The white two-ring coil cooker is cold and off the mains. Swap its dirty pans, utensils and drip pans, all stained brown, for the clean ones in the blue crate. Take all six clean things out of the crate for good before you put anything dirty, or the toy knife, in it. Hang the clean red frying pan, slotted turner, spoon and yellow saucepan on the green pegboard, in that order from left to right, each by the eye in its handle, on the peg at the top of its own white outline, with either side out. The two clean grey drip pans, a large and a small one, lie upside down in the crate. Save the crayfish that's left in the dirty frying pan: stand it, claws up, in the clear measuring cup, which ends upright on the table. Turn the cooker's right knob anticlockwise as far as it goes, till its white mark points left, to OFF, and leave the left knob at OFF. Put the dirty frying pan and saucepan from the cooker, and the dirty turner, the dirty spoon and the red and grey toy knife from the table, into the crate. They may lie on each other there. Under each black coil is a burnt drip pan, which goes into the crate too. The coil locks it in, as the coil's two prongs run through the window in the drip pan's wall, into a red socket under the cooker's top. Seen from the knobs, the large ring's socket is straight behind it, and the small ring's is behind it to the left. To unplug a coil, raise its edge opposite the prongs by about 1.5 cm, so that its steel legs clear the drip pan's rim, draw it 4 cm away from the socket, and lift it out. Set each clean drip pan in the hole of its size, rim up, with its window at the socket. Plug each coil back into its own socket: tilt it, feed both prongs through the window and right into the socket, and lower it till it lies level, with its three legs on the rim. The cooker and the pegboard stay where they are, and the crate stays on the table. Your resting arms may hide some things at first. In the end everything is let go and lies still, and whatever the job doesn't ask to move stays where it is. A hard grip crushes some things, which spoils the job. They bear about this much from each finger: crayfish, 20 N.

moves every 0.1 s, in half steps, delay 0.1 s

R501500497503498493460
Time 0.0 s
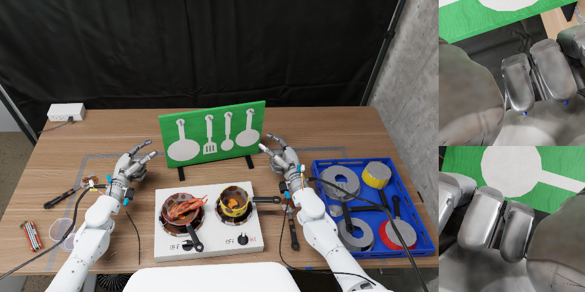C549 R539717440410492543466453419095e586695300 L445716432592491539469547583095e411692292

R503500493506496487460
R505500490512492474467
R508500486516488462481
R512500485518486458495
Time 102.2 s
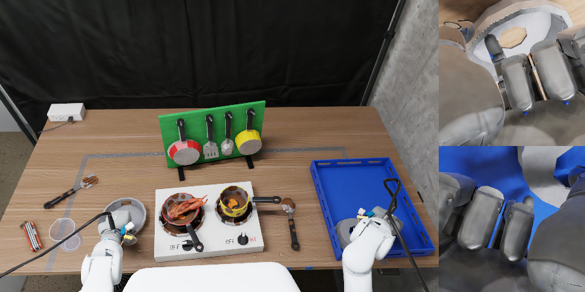C549 R620745375501600501408501462028e573703262 L431746371495600507451491587016e388675260

R497504499499500503474
R497504499499500503474
R497504499500500500474
R497504499
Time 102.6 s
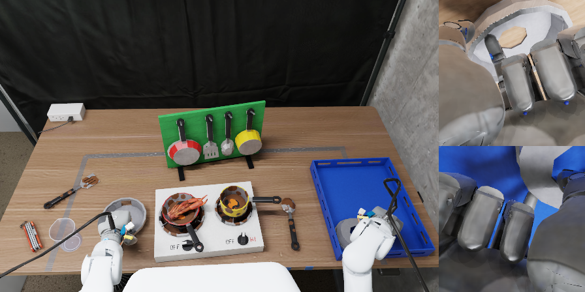C549 R620745375500600501408501462028e573703262 L431746371495600507451491587016e388675260

R496504498
R496502498
R497502499
R497502499
R497502499
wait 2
R498490501 L499488498
R498480501 L499476498
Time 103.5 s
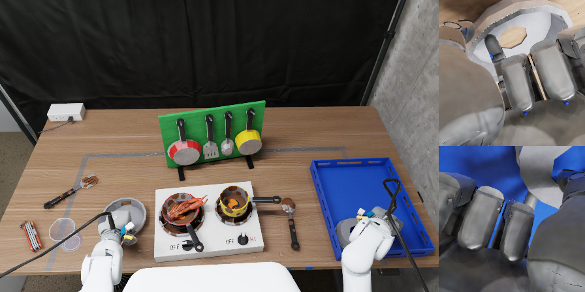C549 R619745374500600500408500462028e573703262 L431746370495600507451492587016e387674261

R503452505 L501450502502500499500
R509426511 L504432502
R499412524511496503490 L519426507505506490520
R481414531514492508490 L535430511509510480520
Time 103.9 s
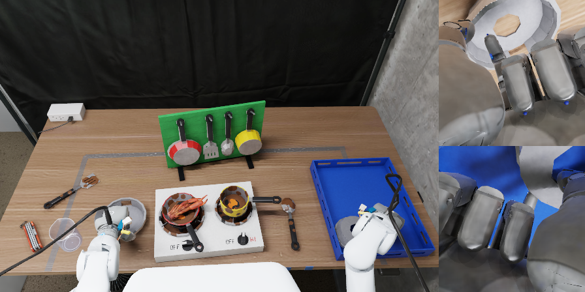C549 R617736375497600500408497460028e575703263 L433736370499600507452494587026e385671260

R456420539520484516490 L550434516512516471509
R437426549527478523490 L563440517515522464500
R437428549531478523490 L561440518516522462500
R435430548531478523490e505498497 L557444519514520463500
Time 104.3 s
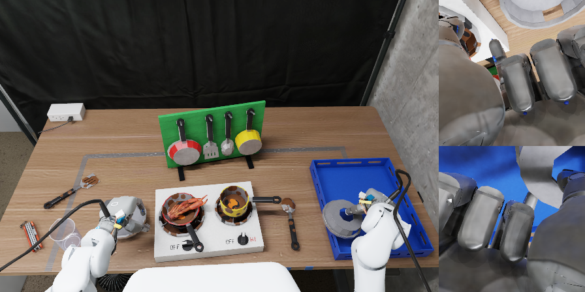C549 R602724384478597513417488445028e576702264 L448724373527595513465497594034e384668253

R434432546529478524490e508498502 L558448520516518462500
R435432548528478525490 L562450520515520460500
R434432549529478527490 L562454520513522461500
R433432551530478526490 L563452524516522462500
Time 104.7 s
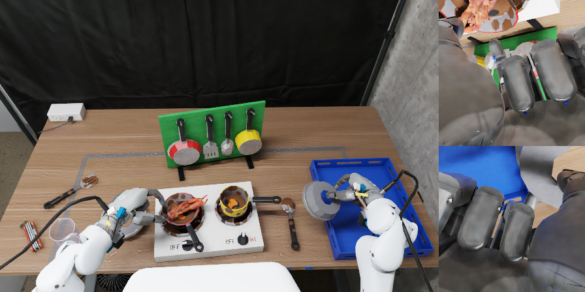C549 R584712393454585524432483428028e575703265 L463713376556582516479495598034e388672251

R434442553529478527490 L567450524515522460500
R432448554530478529490 L570448522515522460500
R430450554530478529490 L573432523515522460500
R429454552527478528490e494502539 L575422521513522461500
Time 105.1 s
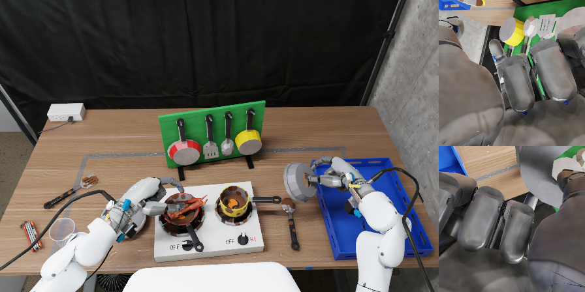C549 R566702402431567529451486414028e571704271 L478701379580559512493489599034e392680258

R426452556527476528490e498500546 L570414525514520465500
R422454556529476527490 L568414526511518469500
R422446556530476529490 L565432535507512481500
R419438556528476530490 L562450542504506491500
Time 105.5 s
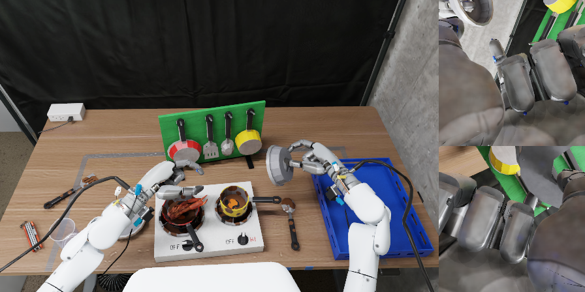C549 R549693412414545525470495405028e569704282 L491686384591541505502483598034e398687269

R419432558528476530490 L547468534
R416426558528476530490 L535482525
R422428556525476529490 L518494514
R425430554524478527490e489466603 L506498506
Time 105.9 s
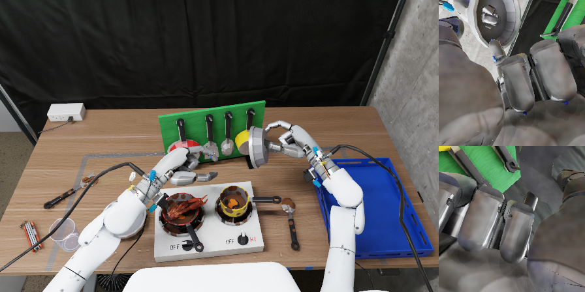C549 R532681421403521514488508401028e565701298 L498681389592539505503482598034e402690276

R446446541519484519490
R463462531514490510490
R487476517508496505490
R499486510
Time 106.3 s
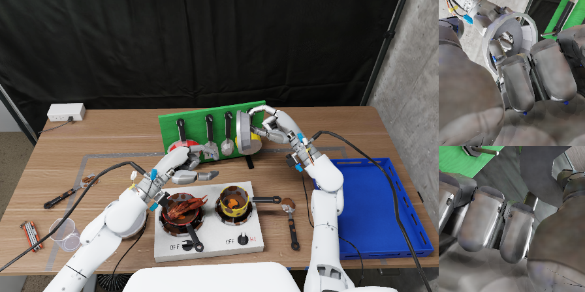C549 R523674426401510506495516401028e564697310 L498681389592539505503482598034e403690277

R506490506
R506492506
R507490503
R507490503
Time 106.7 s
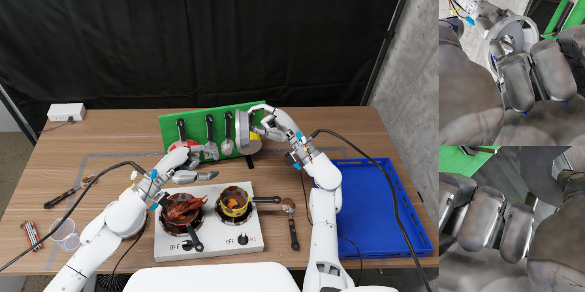C549 R523674427401510506496517402028e563696311 L498681390592539505503482598034e403690277

R507492503
R505496504
R504498502
hold
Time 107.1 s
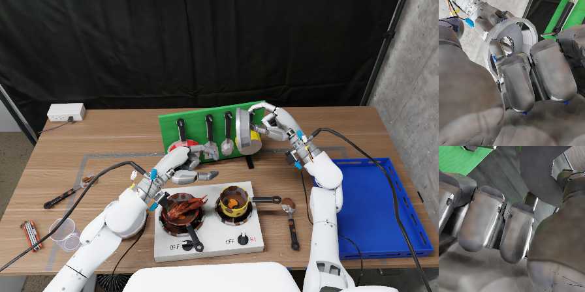C549 R523673427401510507495517402028e564696311 L498681390592539505503482598034e403691278

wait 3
L507496507
L513492518
L527480532502500499500
L536472546
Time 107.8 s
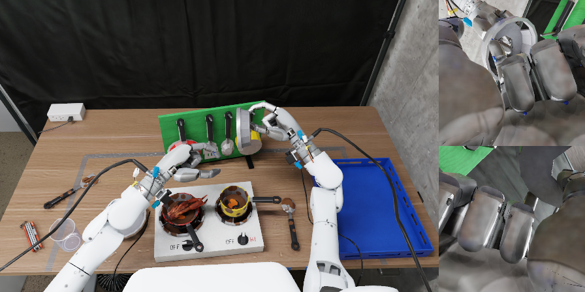C549 R524673427401510507495518402028e564696311 L501680393592540505502482598034e405691281

L545468550503500498500
L545468550
L546482535
L545494523503502498500
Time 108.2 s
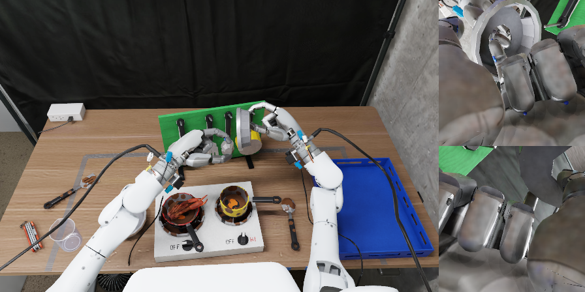C549 R524673427401510507495517402028e564696311 L509676402592539506502481598034e411693290

L540504511
L533508503
L520506502
L512504500
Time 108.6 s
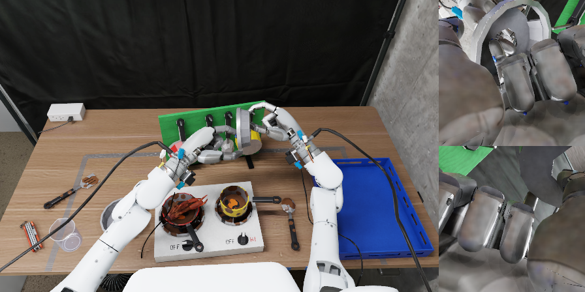C549 R524673427401510507495517402028e564696311 L516677404592538505503480598034e415694294

L503500501500500500464
L501498502500500500464
hold
hold
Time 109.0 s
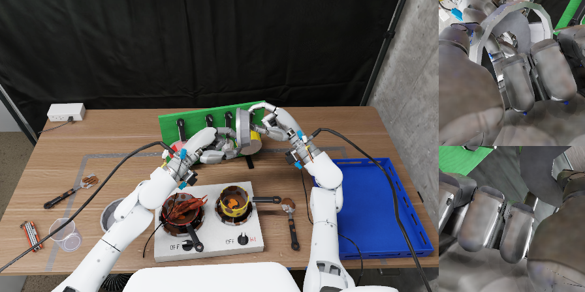C549 R523673427401510507495518402028e564696311 L516677404592538505503480598003e416694295

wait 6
R500500500500500500522
R500500500500500500522
R500498500500500500517
hold
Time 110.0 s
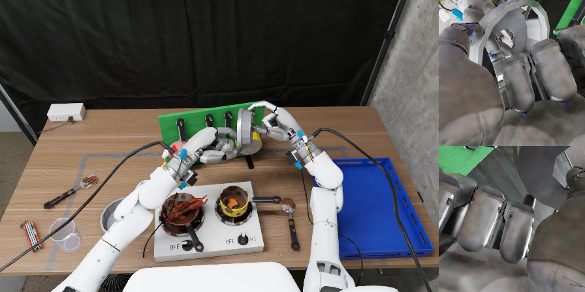C549 R524673427401510507495517402045e564696311 L517677404592538505503480598003e416694295

hold
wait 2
R511500498
R522500498
R541506486
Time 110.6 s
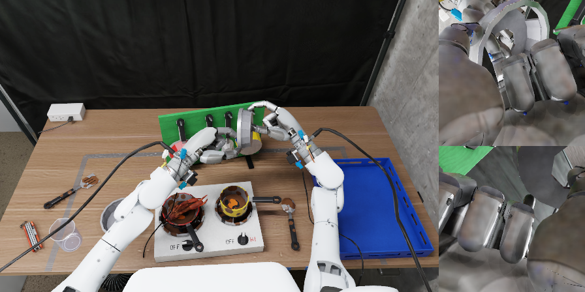C549 R526673427401510507495517402045e565696310 L516677404592538505503480598003e416694295

R553512476
R553530460
R545542448
R539550442
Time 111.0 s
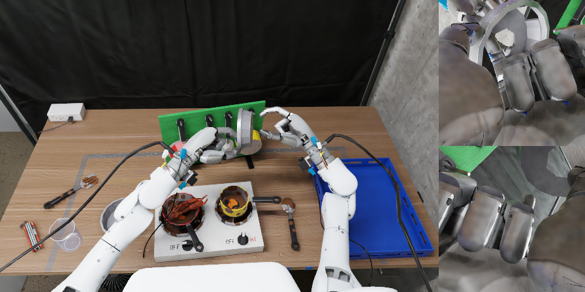C549 R535676419401510507495518402045e568698306 L516677404592538505503480598003e416694295

R538550443
R527538457
R519528469
R509514485
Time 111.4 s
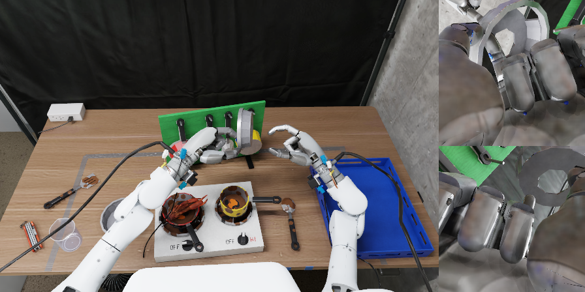C549 R540683411401510507495518402045e570700299 L516677404592538505503480598003e416694295

R506506494
hold
hold
R504502491503502493488 L484508493503498505499
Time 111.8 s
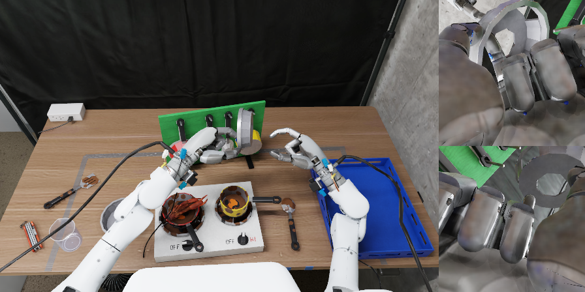C549 R541684410401510507495518402045e571701298 L516677404592538505503480598003e414694294

R507502481504502488488 L470516486506498510499
R514502463510502475495 L436532474514498522499
R520504450515504464500 L412544465520496532499
R524504440519504459500 L395554464523496540499
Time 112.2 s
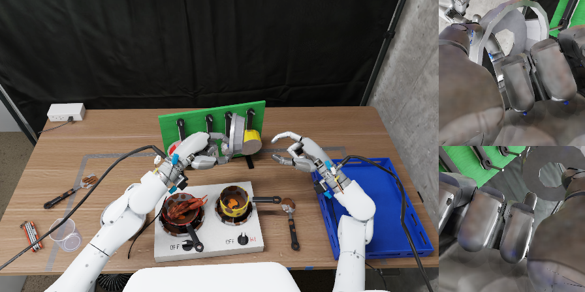C549 R543684404404526510497525403035e574701293 L505683399586550511505471596003e406690288

R524506437520502457500 L395556460522498543499
R523510438522500456500 L394558470522498543499
R523512443524500456500 L396560478520498544499
R523518450524498459500 L399562490517500546499
